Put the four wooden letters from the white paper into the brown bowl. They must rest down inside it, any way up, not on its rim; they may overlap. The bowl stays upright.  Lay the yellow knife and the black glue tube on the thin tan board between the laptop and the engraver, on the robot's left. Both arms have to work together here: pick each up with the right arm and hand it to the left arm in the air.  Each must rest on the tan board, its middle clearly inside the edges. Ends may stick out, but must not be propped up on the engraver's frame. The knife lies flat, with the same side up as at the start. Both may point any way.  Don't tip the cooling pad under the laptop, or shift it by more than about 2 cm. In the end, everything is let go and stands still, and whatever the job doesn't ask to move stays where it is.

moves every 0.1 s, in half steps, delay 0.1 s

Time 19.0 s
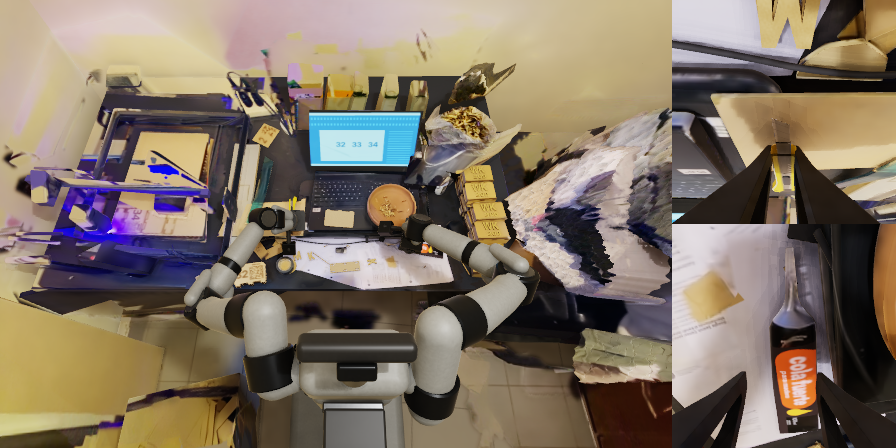C562 R556789387502600504525496597048e591694322 L459788411499590544400499500016e418723318

R498498508 L501504498
R501496507 L501504498
R499496506 L500504500
R499496506 L501504498
R499498506 L500504500
R500498504
hold
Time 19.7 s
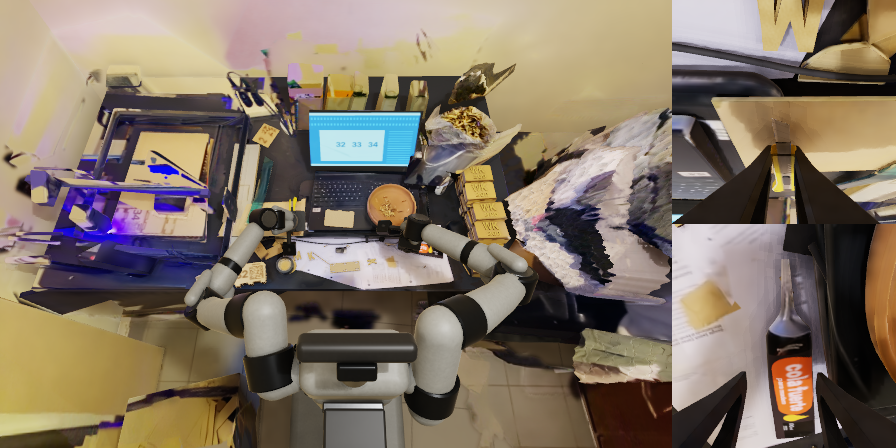C562 R555789388501600505525495597048e591694323 L459789411499590544400499500016e418723318

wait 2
R510504503502492501500 L500500500500500500525
R522508505503482499500 L500500500500500500525
R525520500499488497500 L500500500500500500522
R525530496 L500500500500500500505
R521538496
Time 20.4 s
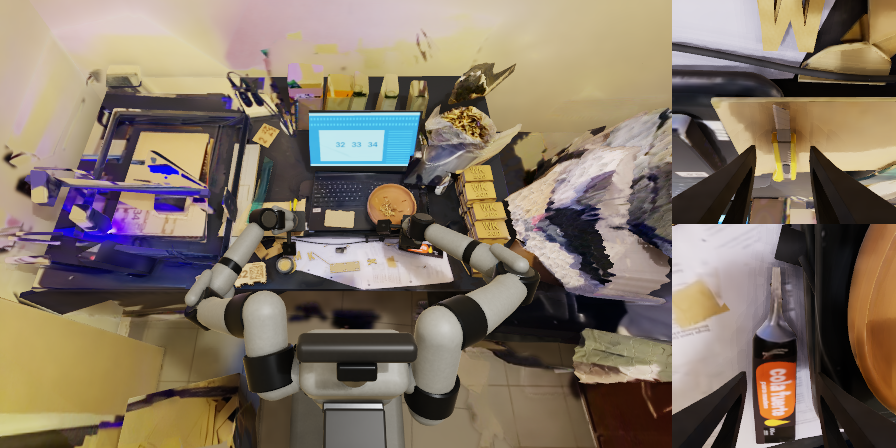C562 R555789391499600509516492598048e591694323 L459789411499590544400500500038e419723318

R517548489
R512552479494502499500 L500492500
R500500500500500500500 L500500500
R500500500
R496494491
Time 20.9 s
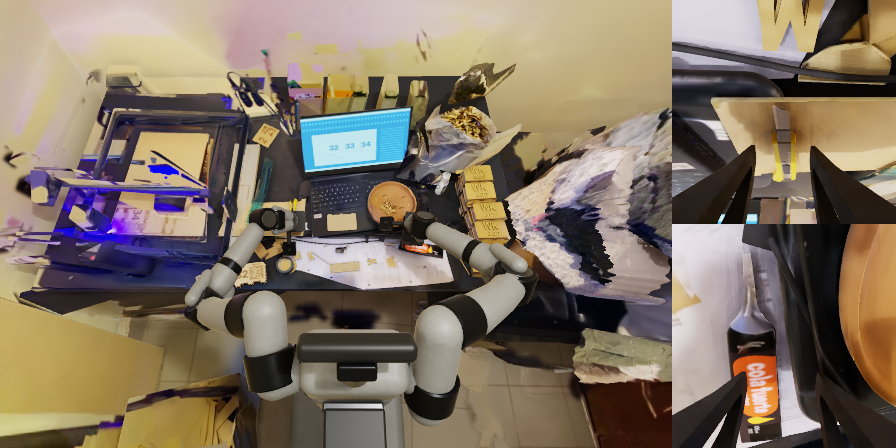C562 R557789395500599512517488598048e591695323 L459789411499590544400500500039e419723318

R499494493
R502498492
R508504490
R506504490
R505504491
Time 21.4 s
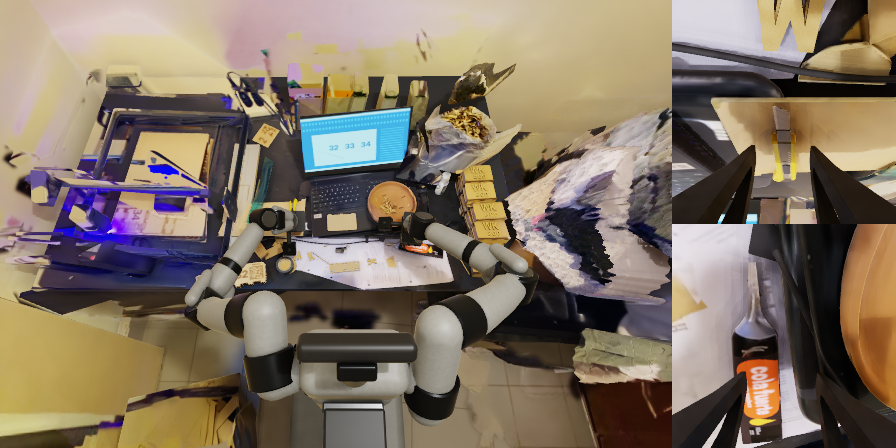C562 R556789394500599512516488598048e591695323 L459789411499590544400500499039e419723318

R505504491
R503500495
R502500497
hold
hold
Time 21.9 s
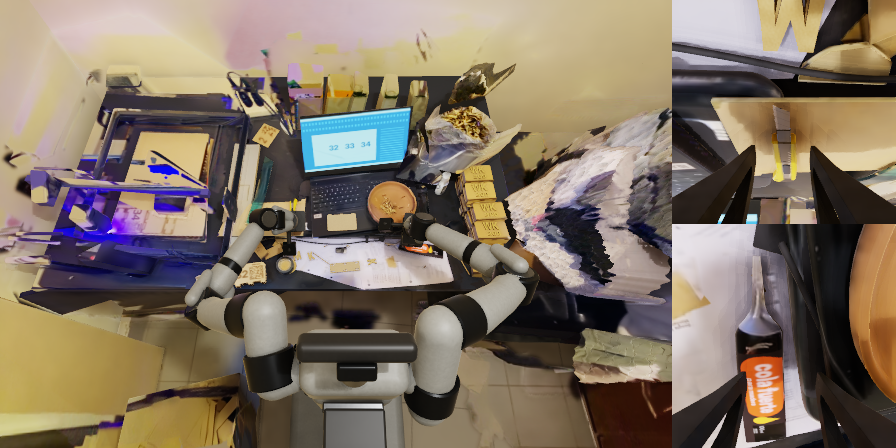C562 R557789394500599511517489598048e592694322 L459789411499590544400500499039e418723318

hold
R503500490498500499500 L500484500
R507498479 L500470500
R513500473497500498500 L501444498
R517502473 L498420503
R510508485 L497420510
R505512496 L495440509
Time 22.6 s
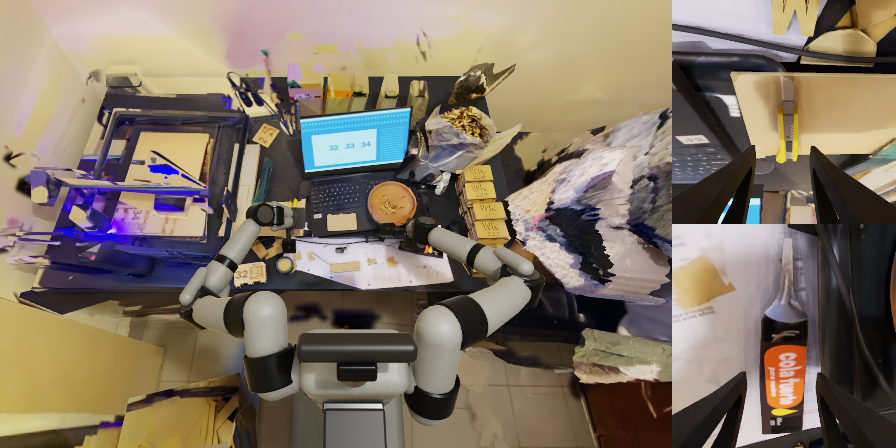C562 R559789388501600509516491598048e593693321 L459780411500590543400500499039e416720318

R502510501 L497470501
R500506500 L500486500
R500504500 L501494498
L501494498
L501494498
L501494498
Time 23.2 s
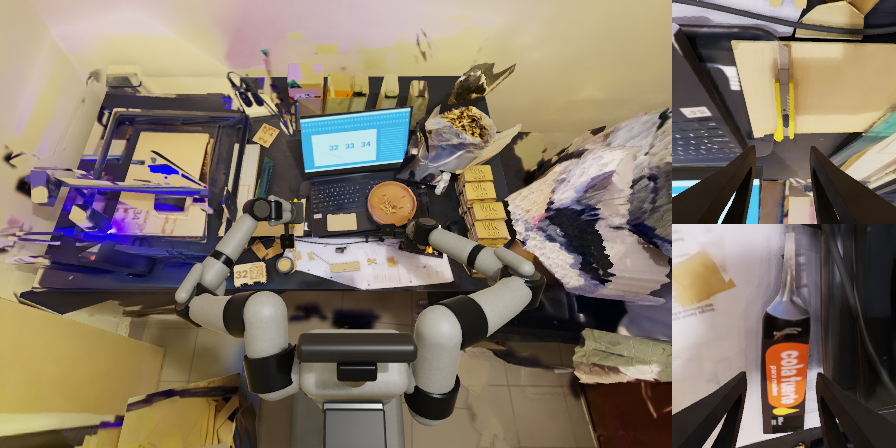C562 R559790388501600509516491598048e594693320 L459775411499590544400500499039e415717319

L500496500
hold
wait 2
R503504504
R502508505
R499510506
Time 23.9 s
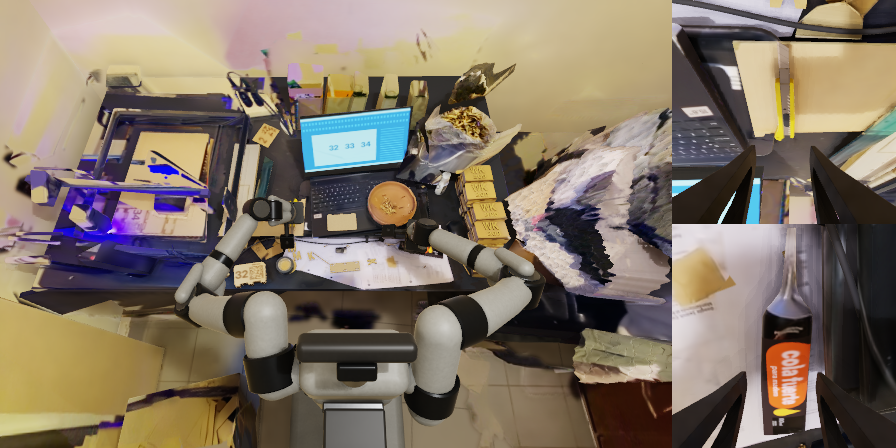C562 R560791388502600509517491598048e594694320 L459775411499590544400500499039e415716319

R493510505
R494512503
R496508500
R497508501
R496508503
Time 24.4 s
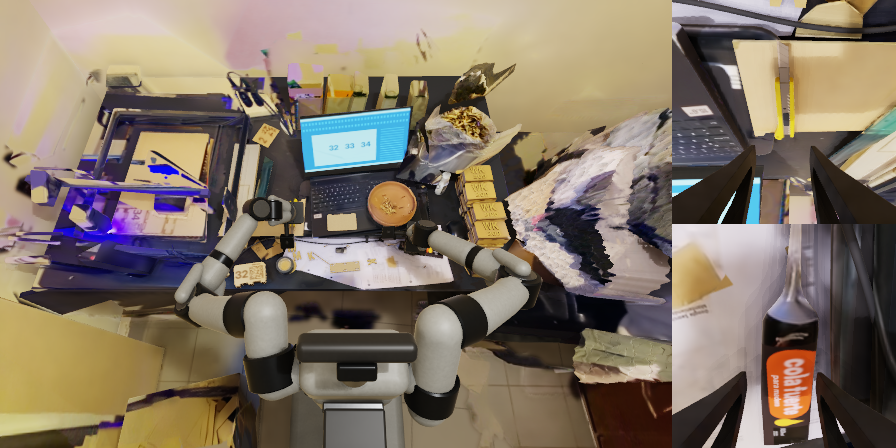C562 R560794388502600508517491598048e593695321 L459775411499590544400500499039e415716319

R496508503
R494506503
R495506504
R495506504
R496508503
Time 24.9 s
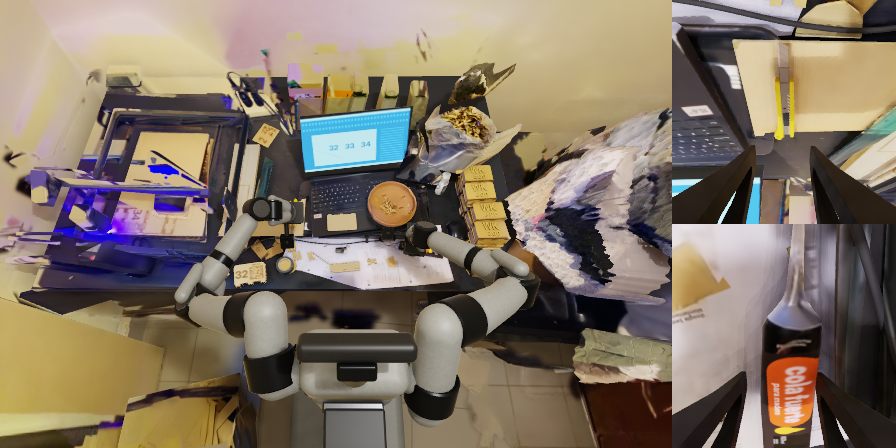C562 R560796388502600508517491598048e592697321 L459775411499590544400500499039e415716319

R495508504
R495506504
R496502503
R496500503
R496498503
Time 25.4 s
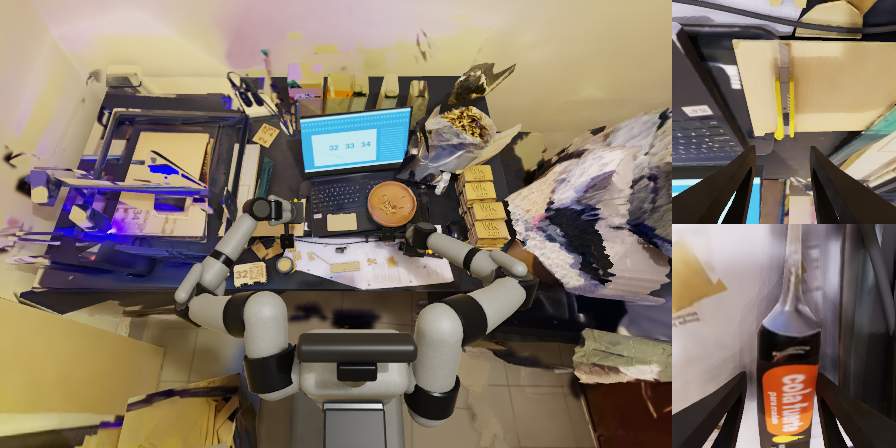C562 R560797388502600508517491598048e592698321 L459775411499590544400500499039e415716319

R496498503
R495498504
R496498503
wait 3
R500500500500500500460
R500500500498500499460
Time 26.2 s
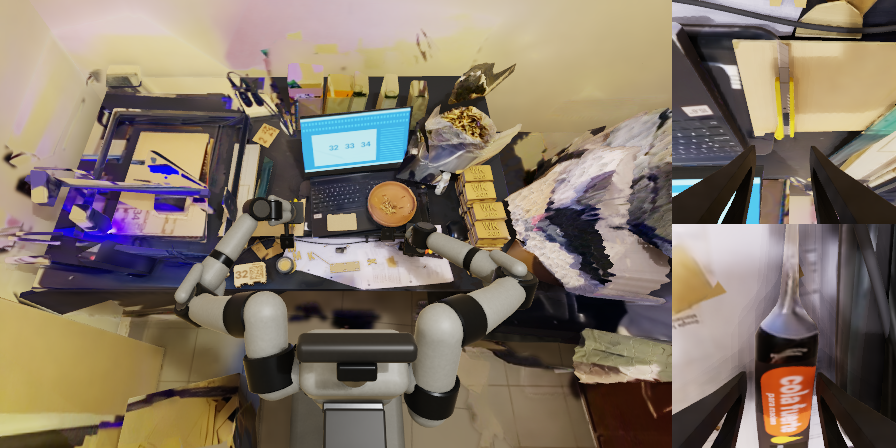C562 R560797388502600509516491598043e592698321 L459775411499590544400500499039e415716319

R500500500498500499463
R500500500500500500463
R501500498500500500463
R501486498
R501472498
R497444494
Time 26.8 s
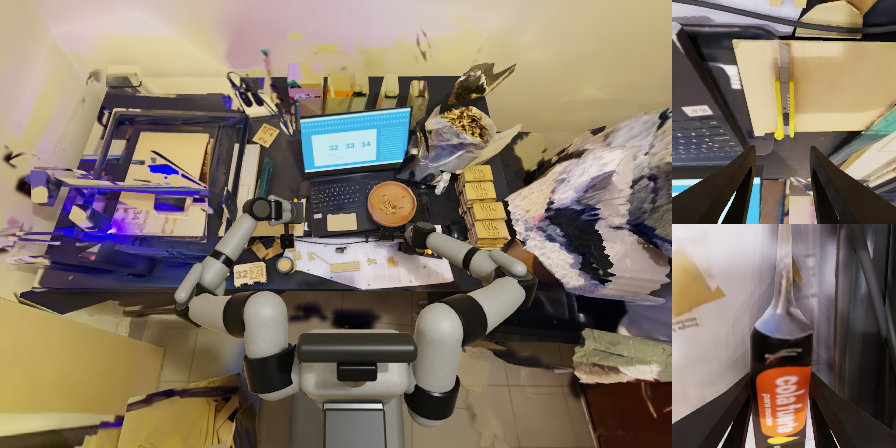C562 R559797388501600509516491598038e592697321 L459775411499590544400500499039e415716319

R498418492
R501430494
R504452497
R506482494
R507496492
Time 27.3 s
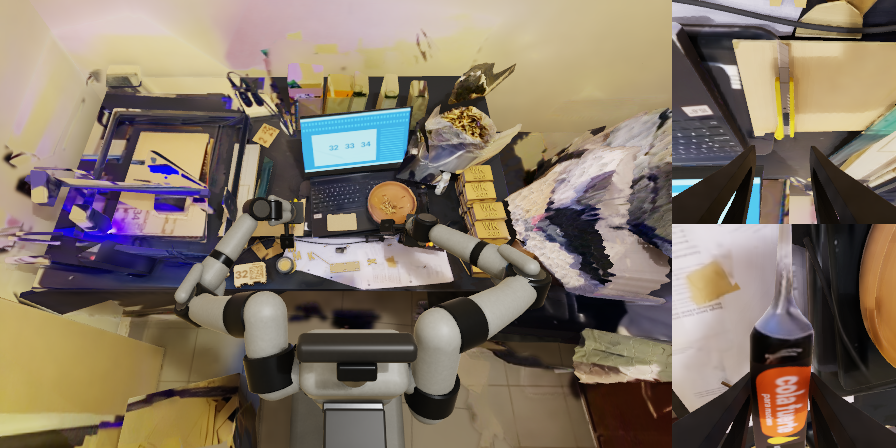C562 R557782389501599511516489598038e594689319 L459775411499590544400500499039e415716319

R502502492
R503500495
R503500495
R503500495
R502502497
R499500497
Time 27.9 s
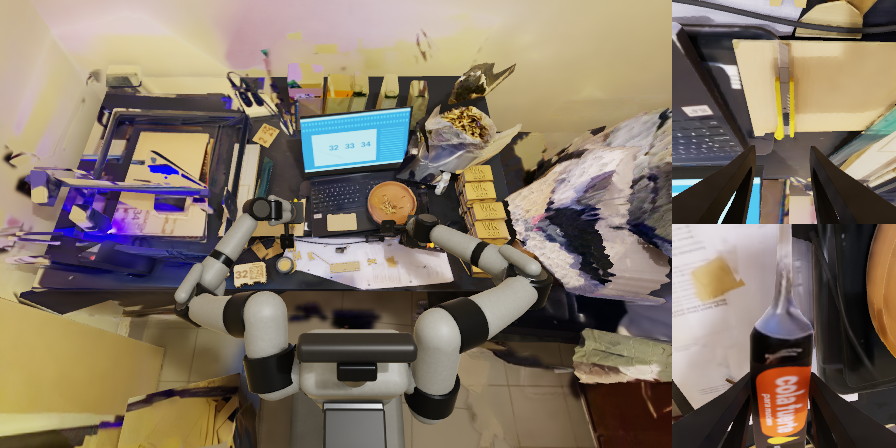C562 R558782388501600510516490598038e595688319 L459775411499590544400500499039e415716319

R501500498
hold
hold
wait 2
R494490499503496506490 L503494495498498492523
R489478496508492511490 L505488491494496485523
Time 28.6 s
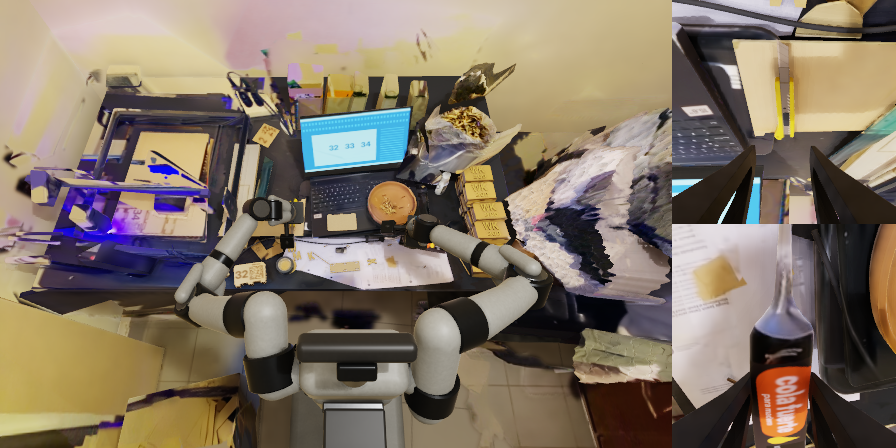C562 R558782387501600509516491598038e595687318 L459775411500590544400501499043e415716318

R479452493519482524490 L507476483486494467514
R473432492529476534490 L511470476481492453500
R470418492534472542490 L507462474479488443500
R473418492534472542490 L505466471476486441500
R460426489533470544490 L510470466474486440500
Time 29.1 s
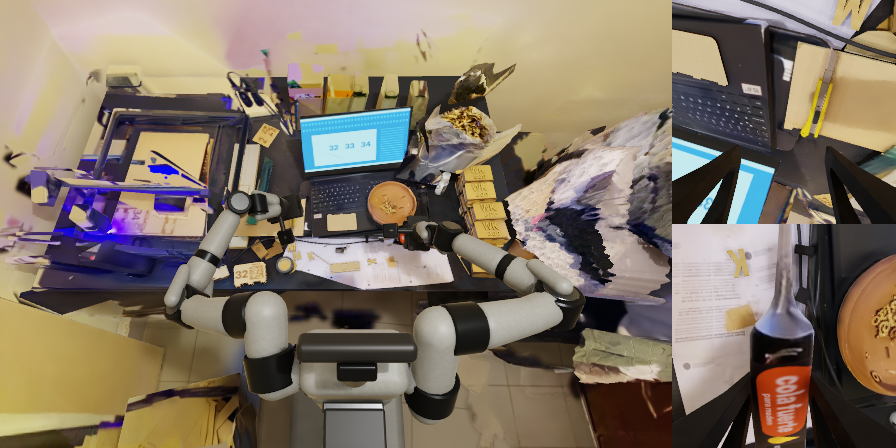C562 R549768384470592524500474597038e603680306 L463764407531589534407536491061e411712316

R452436487533470544490 L512476466474486440500
R437444490534470546490 L516478468474488440500
R425448490534470546490 L517478469474488440500
R411460492534468546490 L523480471477488443500
R402470496535468544490 L525484471477488446500e498526478
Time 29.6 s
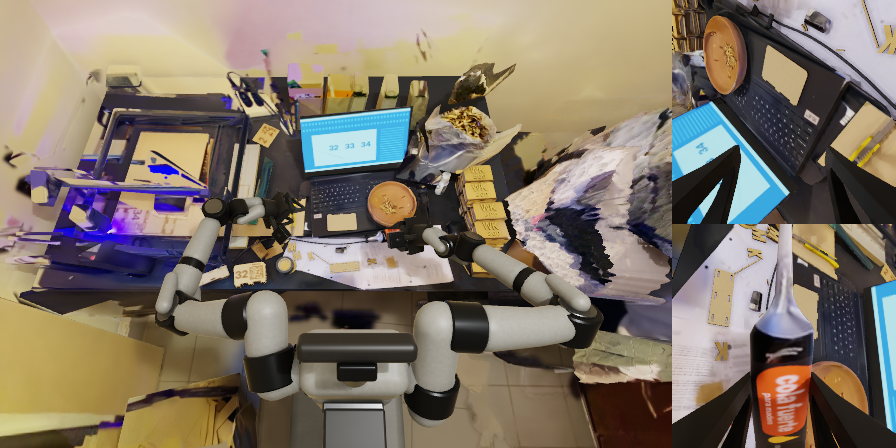C562 R533752380430563533490445583038e606680299 L469755399571566522440574472061e407712312

R388478492534466546490 L553484458476488445500e495534468
R381480491535466549490 L578482447475488442500
R387482494531468547490 L601486442477490443500
R390482492528470545490 L604500448477490446500
R419482494520478534490 L576510462482492463500
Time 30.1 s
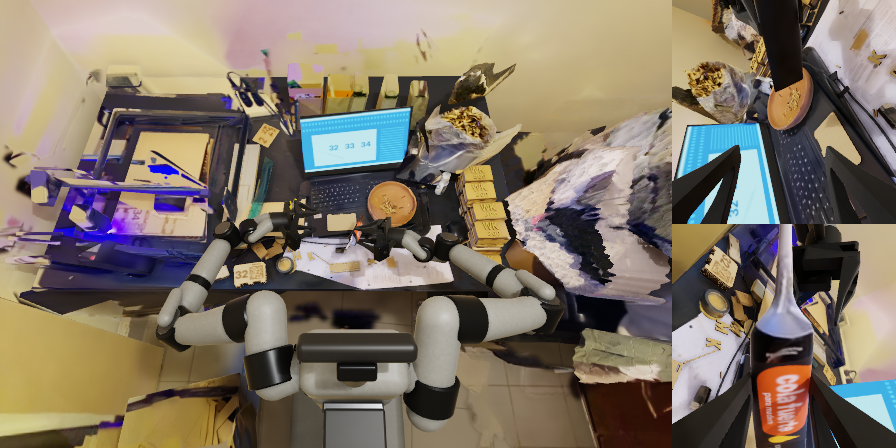C562 R507747378405523521495421561038e602699309 L486748390593531521482586453061e407719305

R445486497514486524490 L553506475488496473500
R477492501508494511490 L523502492495496488500
R493494508 L509498500498496495500
R498492503 L503502499
R498492503 L501508498
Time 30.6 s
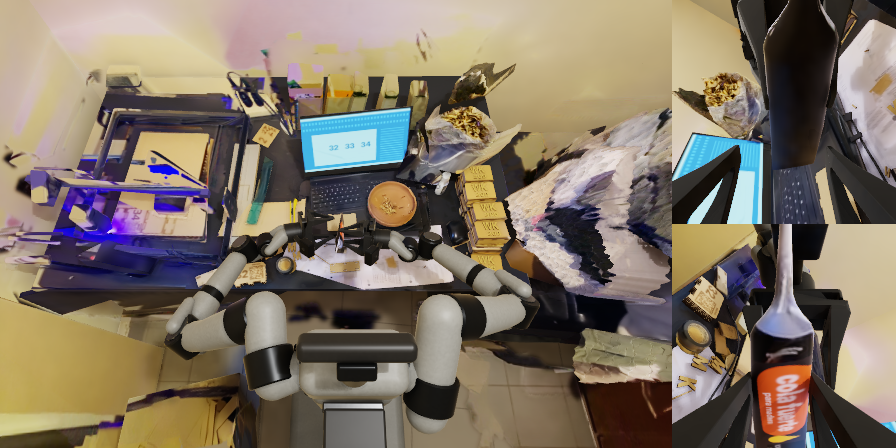C562 R498747377401509514500417555038e596710314 L495749385596517522497585447061e409725302

R498492503 L501506498
R498492503 L500506500
R498494503
R499496502
hold
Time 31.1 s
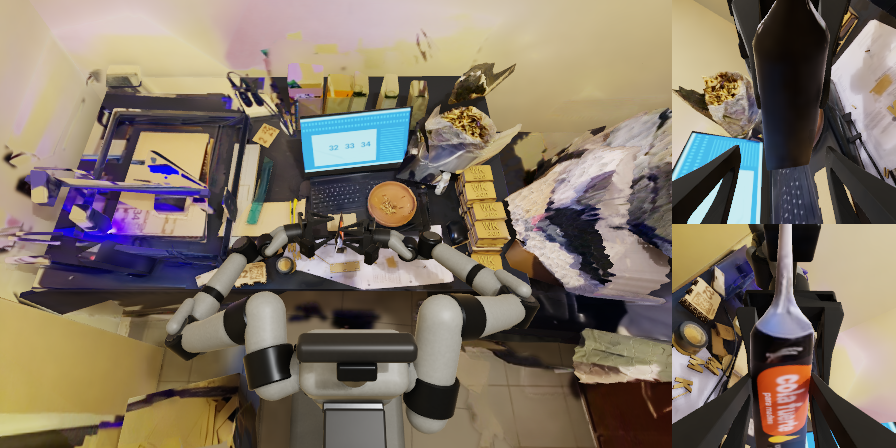C562 R498746377401508514501416555038e596710314 L495749385596517523498584447061e409726302

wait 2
L512502500
L522504501
L534508501
L539508499
L537506500
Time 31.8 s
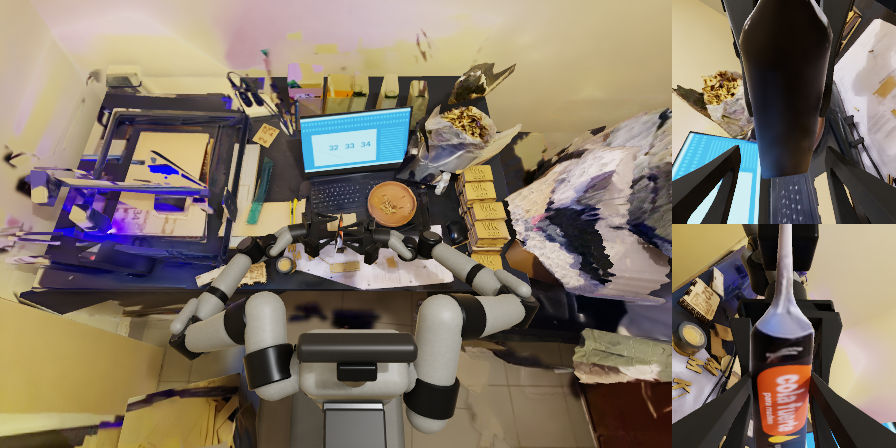C562 R498746377401508514501416555038e596711314 L499750386596516524499584446061e411728302

L534504501
L521502500500502500460
L510500499500502500460
L501500498501502503460
L501500498501502503460
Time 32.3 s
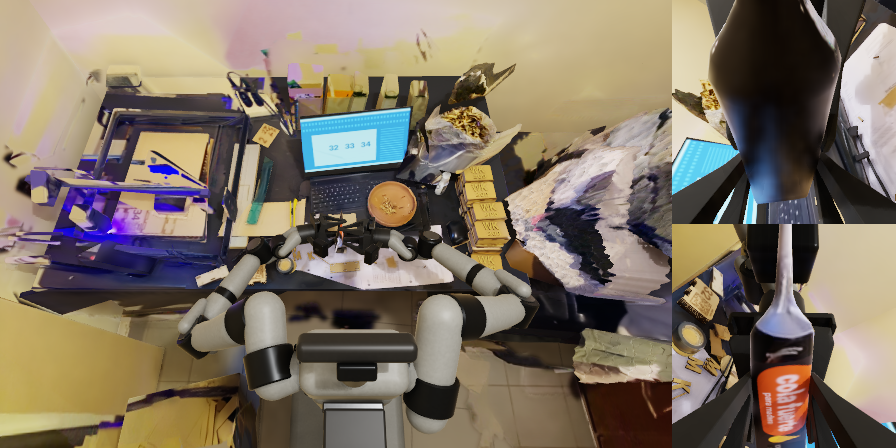C562 R498746377401508514501416554038e596711314 L504751386596515523500584446042e414731303

L501502498501502503460
L501502498501502503460
hold
hold
hold
hold
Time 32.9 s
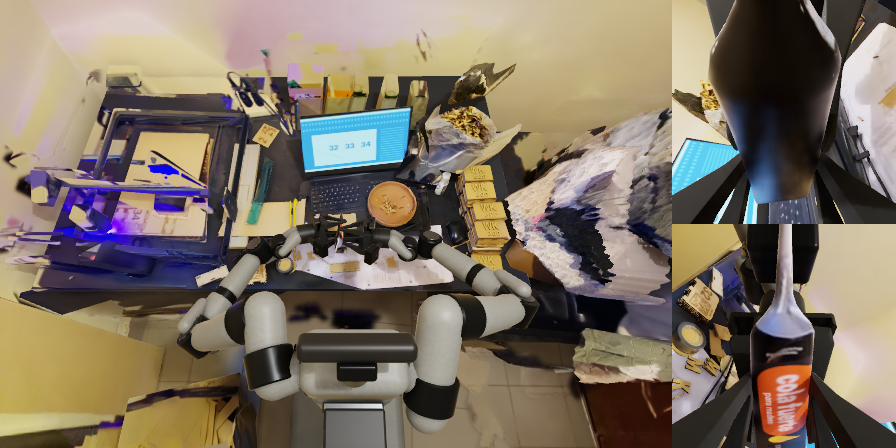C562 R498745377401508514501416554037e596711314 L504751386596516523499584446042e414731303

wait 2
R500500500500500500520
R500500500500500500520
R500500500500500500518
L498492503
L498492503
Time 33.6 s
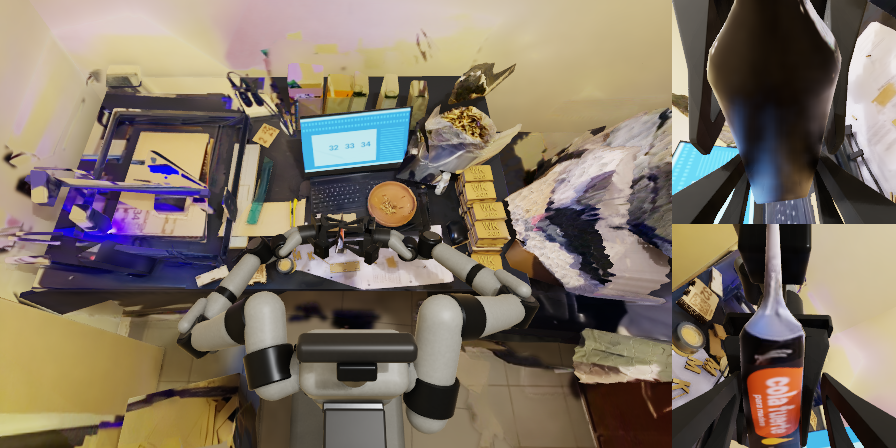C562 R498745377401507514501416554055e596710314 L505752385596518522496584446042e414731304

L499496502
hold
R514500499 L481498505
R527498497 L464500507
R555502496499502497500 L432506528504504521490
R577506497496504495500 L411510544512510544490
R571512503488512477500 L401498564522514560490
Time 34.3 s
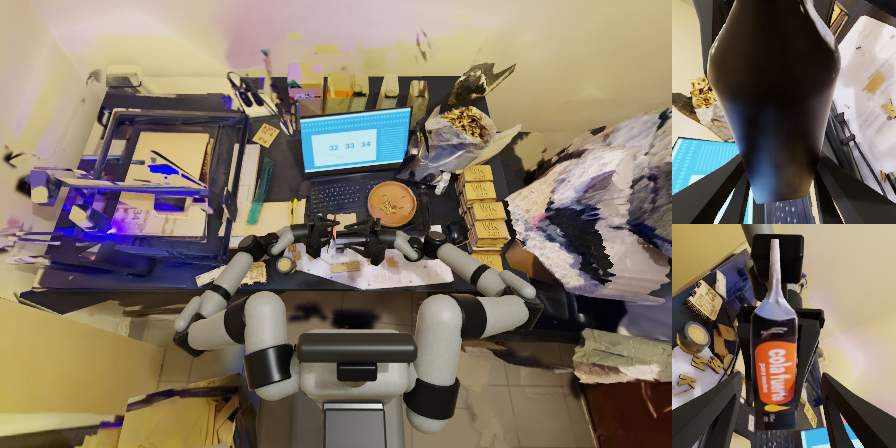C562 R504745376401508513501416555055e598707312 L496754387595525519488584448042e412727305

R553518507478518458500 L402494569523516565490
R544514504475520447500 L404502566521518569490
R546516507475522447500 L404502566522518567490
R550524509474522444500 L413504566523520565490
R546524507471522445500 L417510566523518565490
